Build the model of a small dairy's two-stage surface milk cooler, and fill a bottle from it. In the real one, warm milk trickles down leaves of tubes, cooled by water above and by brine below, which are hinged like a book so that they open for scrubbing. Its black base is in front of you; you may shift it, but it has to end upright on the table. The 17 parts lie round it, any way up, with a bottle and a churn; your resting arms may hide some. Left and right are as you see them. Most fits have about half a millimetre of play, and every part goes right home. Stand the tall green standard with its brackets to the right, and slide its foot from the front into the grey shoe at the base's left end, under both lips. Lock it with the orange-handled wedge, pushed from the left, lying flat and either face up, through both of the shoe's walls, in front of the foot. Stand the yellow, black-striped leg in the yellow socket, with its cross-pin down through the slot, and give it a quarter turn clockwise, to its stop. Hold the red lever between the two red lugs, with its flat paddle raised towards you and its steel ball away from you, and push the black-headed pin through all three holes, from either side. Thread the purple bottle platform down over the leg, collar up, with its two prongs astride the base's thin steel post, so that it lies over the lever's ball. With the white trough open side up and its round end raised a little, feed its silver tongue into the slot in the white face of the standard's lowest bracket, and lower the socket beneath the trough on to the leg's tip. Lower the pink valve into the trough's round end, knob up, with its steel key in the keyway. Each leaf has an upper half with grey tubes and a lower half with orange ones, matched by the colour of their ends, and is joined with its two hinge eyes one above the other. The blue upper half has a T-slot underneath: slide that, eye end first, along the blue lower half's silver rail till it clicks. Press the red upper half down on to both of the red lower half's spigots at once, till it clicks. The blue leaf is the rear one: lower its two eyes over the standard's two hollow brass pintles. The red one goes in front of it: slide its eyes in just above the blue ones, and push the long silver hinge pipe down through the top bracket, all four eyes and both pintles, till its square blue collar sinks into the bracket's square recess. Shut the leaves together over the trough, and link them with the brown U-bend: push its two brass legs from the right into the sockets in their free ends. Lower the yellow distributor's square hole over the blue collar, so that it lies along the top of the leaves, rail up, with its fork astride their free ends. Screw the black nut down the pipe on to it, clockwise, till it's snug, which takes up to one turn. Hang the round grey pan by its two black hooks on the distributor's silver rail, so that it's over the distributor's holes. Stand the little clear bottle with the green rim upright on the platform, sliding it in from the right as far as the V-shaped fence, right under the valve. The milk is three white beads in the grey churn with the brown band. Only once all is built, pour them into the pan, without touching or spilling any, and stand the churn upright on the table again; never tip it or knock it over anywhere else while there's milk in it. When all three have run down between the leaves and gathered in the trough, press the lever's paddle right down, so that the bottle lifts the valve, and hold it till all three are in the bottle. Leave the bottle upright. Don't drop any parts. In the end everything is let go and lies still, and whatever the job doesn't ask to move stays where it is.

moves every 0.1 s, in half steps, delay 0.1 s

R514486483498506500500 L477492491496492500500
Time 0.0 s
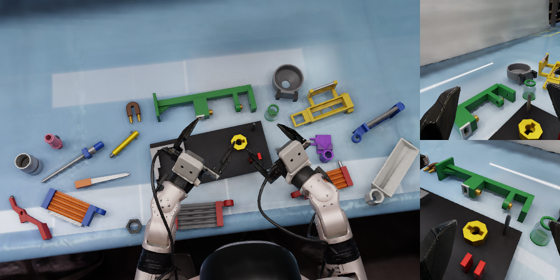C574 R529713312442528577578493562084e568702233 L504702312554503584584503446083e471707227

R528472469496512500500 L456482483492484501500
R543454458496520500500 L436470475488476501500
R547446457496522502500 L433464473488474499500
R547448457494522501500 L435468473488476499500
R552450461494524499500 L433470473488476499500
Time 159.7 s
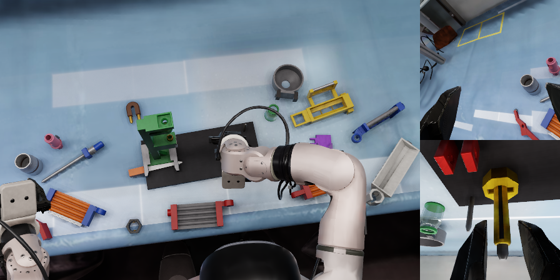C574 R512720316496587549400498495028e550654281 L410675278447545572582550529082e434671209

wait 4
R499482490
R498464480
R497454474
R495456471500502502500
R496474479
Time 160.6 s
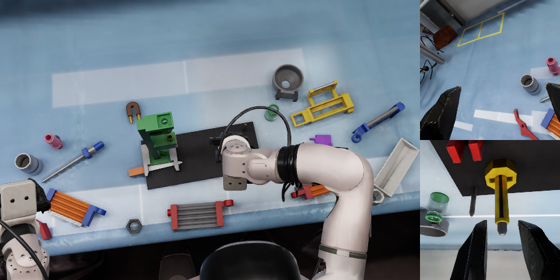C574 R512714313496586550400499495028e551651281 L410675278447545572582550529082e434671209

R497490488
R498498496
hold
hold
L495526493499498488500
L491552487499496474500
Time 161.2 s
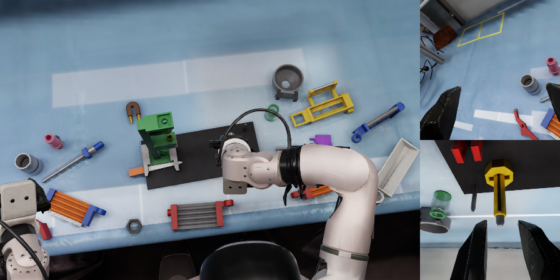C574 R512711311496586550400499495028e552649280 L410676278447546572582549529082e434672209

L488572479500494466500
L489576475502494464500
L490558479503494474500
L492554477503494476500
L497560474503494474500
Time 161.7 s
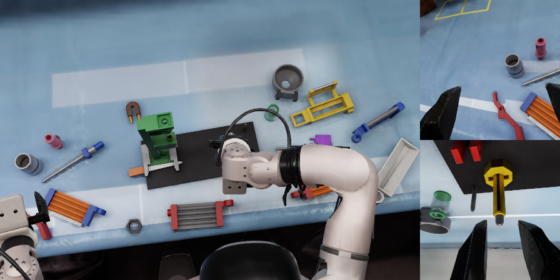C574 R512711311496587550400498495028e552649280 L408690273456557570590528534082e439677203

L497562472501494474500
L501560470503494476500
L504564464503494474500
L504566460503494474500
L506564460503494476500
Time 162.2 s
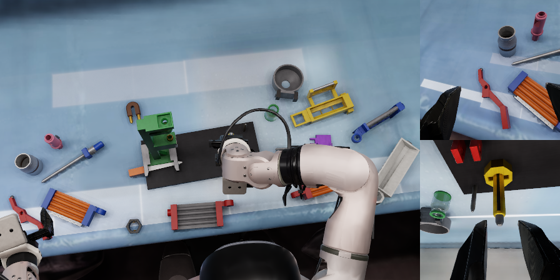C574 R512711311496586550400498495028e552649280 L408704266465564569591508540082e445682198

L511564459503494476500
L515562459500494478500
L511542473500496486500
L510534479501498488500
L512534479501498488500
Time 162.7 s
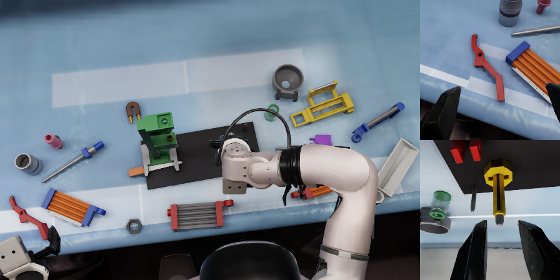C574 R512711311496586550400498495028e552649280 L410717258472568568589492545082e451685193

L513534477499498490500
L510528481499498492500
L510522485501500494500
L507520493
L504518498500500496500
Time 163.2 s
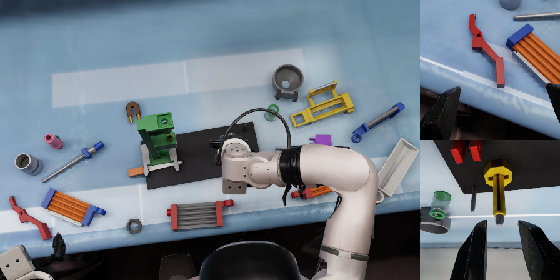C574 R512711311496586550400498495028e552649280 L411723255475569568587486546082e453686192

L502516504
L504516504
L504516504
L504512502
L504506500
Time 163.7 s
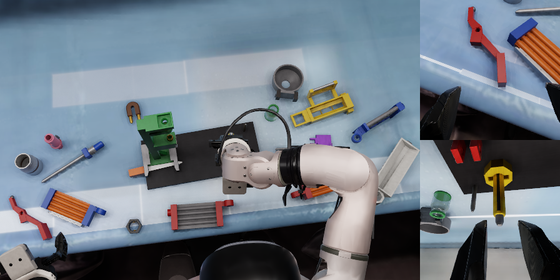C574 R512711311496586550400498495028e552649280 L411726255476570568587485547082e454687193

L504502500
L504500500
L504500500
L504498500
hold
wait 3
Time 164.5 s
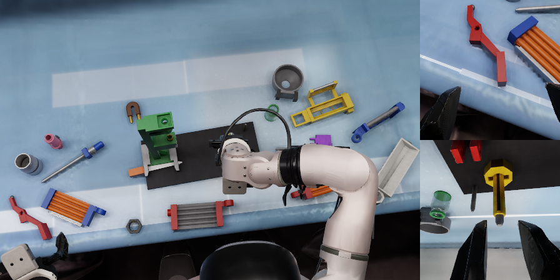C574 R512711311496586550400498495028e552649280 L412727255476570568587485547082e454687193

hold
L497512510498500498460
L494520515498500498460
L492526515496498498460
L491522511496498502478
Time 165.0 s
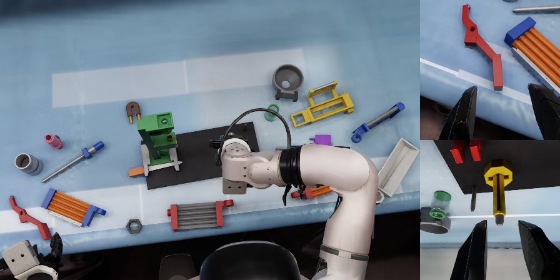C574 R512711311496586550400498495028e552649280 L412729257478570568587483546042e453688195

L491516511498500502490
L491514511
L493514511
L493512513
L493512511
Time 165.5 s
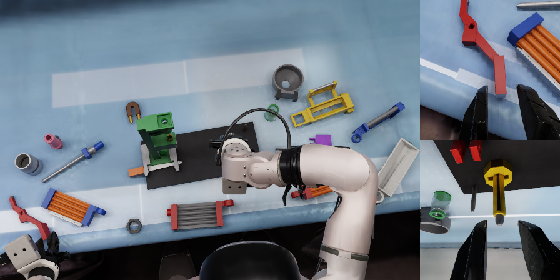C574 R512711311496586550400498495028e552649280 L411732260477570567587483547026e452690197

L493508507
L496504504
L496500504
L496498504
L496498504
L498498504
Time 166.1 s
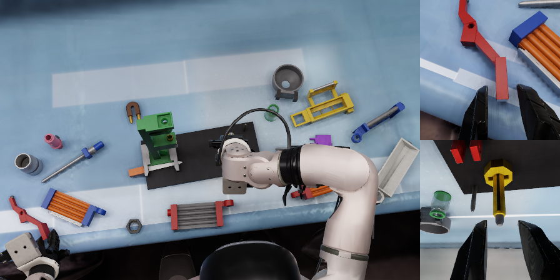C574 R512711311496586550400498495028e552649280 L410734261477571567587483547026e451691198

hold
hold
L498500500500500500473
L498500500500500500473
L500500500500500500488
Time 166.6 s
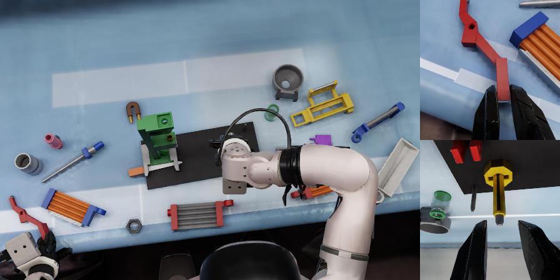C574 R512711311496586550400498495028e552649280 L410734261477571567587484547010e451690199

L500500500500500500491
L500500500500500500491
L500500500500500500491
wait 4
R504498496490510503500 L502474500
R509494493477520508500 L504448502500502502491
R509490489469526511500 L519426508507510513491
R506490485466526514500 L531420511512516523491
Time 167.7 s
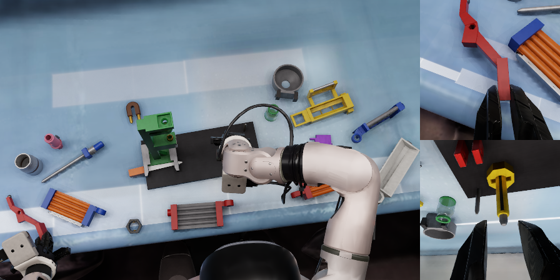C574 R513711311498590544400496503028e553649280 L410729261476571566588486546009e451689197

R500492486475516509500 L527442511512512519491
R498492486474514513500 L529448515514516522491
R498490486472516517500 L533450514515518528491
R496486485467520525500 L539446512516522536491
R496486485467520529500 L541446515518524538491
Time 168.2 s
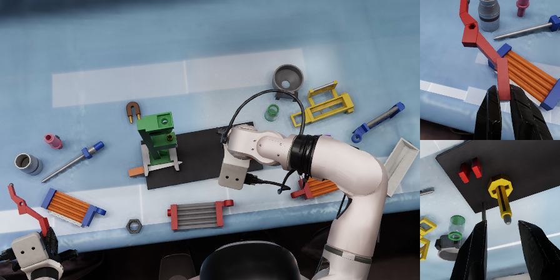C574 R514708309493597525403488520028e556648279 L416717262473561575594499535009e455686191

R495484489470518531508 L543448515518526538491
R495482491472518533508 L543450515516526538491
R496480498474520535510 L543452515516526538491
R498478502476520538506 L545454515516526538491
R501476506480520538509 L545456513516526538491
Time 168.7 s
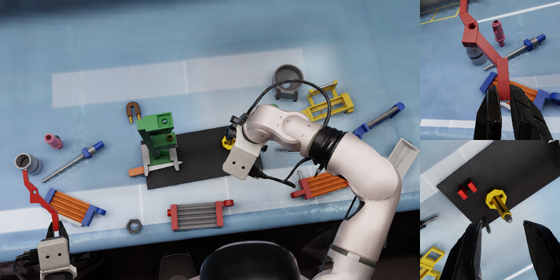C574 R515705308474596508412474540039e562649278 L425707265473543586595523519009e462685186

R505474511484520538506 L545458513516526538491
R510470515485522541509 L547460511516526538491
R512468517487524541507 L549460513516526536491
R518466520489524541510 L551462514516526536491
R520466520489524541507 L553466516516524536491
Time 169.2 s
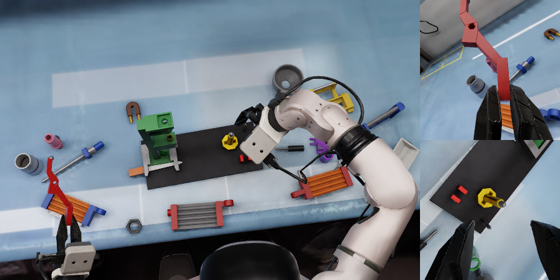C574 R519700312450587504431458559053e569652275 L433698268479525594587549506009e466684184

R526466521491524541509 L555470514514524536491
R530464521493524542507 L555470516514524536491
R534464520495524542510 L556470518516524536491
R538466518495524544507 L556472520516524536491
R543470515495524544510 L558476520516524534491
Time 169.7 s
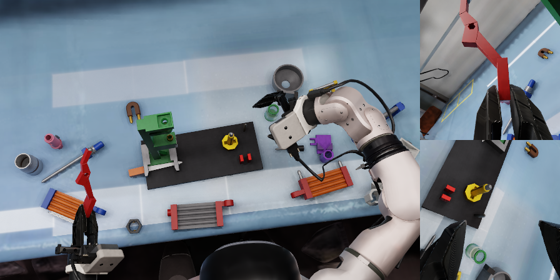C574 R528695316430570511458446573068e575655270 L444691271492510599570572498009e467685184

R547474513495524544507 L558478520514524534491
R551482508493522542510 L560482521514526534491
R554486504493524542507 L560486523514524534491
R563494499495526542505 L562488525516524534491
R567500493496526540500 L562494525514524534491
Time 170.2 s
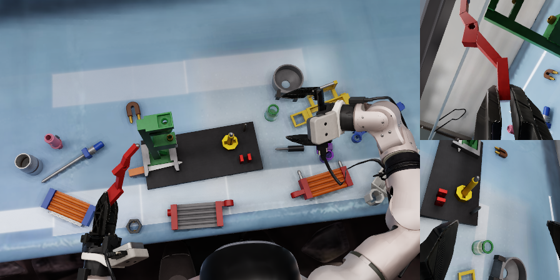C574 R540694317415549521489444582082e580662266 L455686277509499600546589497009e466689188

R572504490498528536500 L560496525513524532491
R572506488498528534500 L558498524511524531491
R551502490499520524500 L542500517508516521491
R547500493502518518500 L544502517510516521491e499522526
R545504489500518514500 L550500522512518523491e498526534
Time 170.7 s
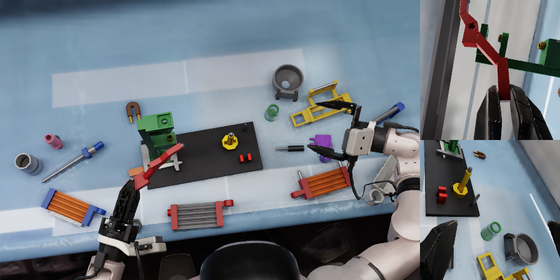C574 R553697314412530535516449585083e583669260 L466685282525494597521598501009e462694194

R535506492501514510500 L561500529513524530491
R516498498501508506500 L563506527511524531491
R508496501 L563506527510524533491
R506502499 L563506527512524534491
R506502499 L565506529512526534491
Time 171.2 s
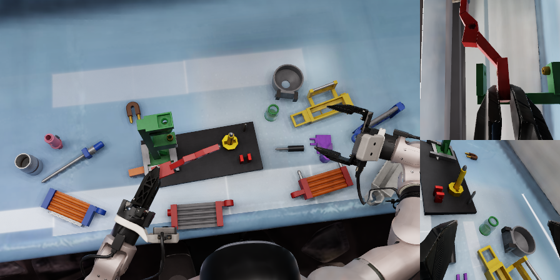C574 R557697313412525541524450583083e584671258 L478685289543493590496599510009e459699204

R506502497 L567508529511526531491
R504502496 L567510529511524531491
L567510529511524531491
L546508517506518521491
R500504498 L543508515504516519491
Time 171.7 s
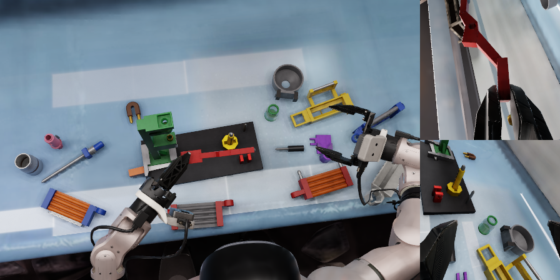C574 R558697313413525542526450583083e585671258 L490685296559497581473593523009e455701218

L543506515504514517491
L544502517508516517491
L535504510505512511491
L529502507503512508491
L527498507503510506491
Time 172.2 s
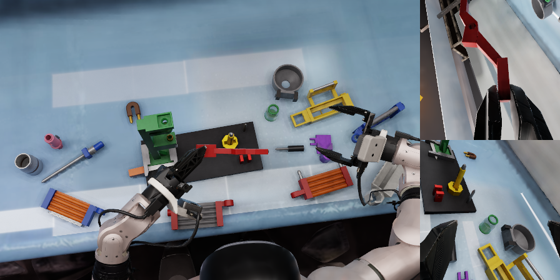C574 R558697313413525542526450583083e585671257 L497687299566503575462588529009e454701226

L527498507503510506491
L525500507503508506491
L523498507503508506491
L523496507504508504491
L522496504502508504491
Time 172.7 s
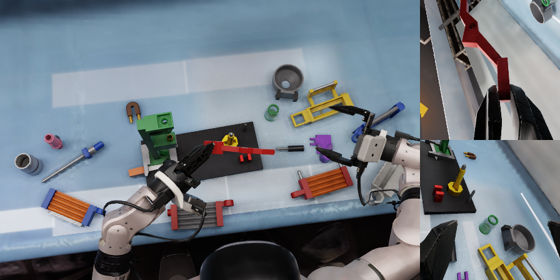C574 R558697313413525542526450583083e585671257 L501687301569506572457584534009e454701230

L518496502502506502491
L514496500
L510494499
L510492497
L510490497500504496491
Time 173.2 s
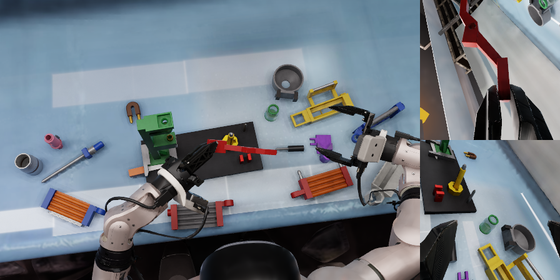C574 R558697313413525542526450583083e585671257 L502688302570508571455583534009e454701232

L510490497500504496491
L508492497500504496491
L506496499
L504496498
hold
hold
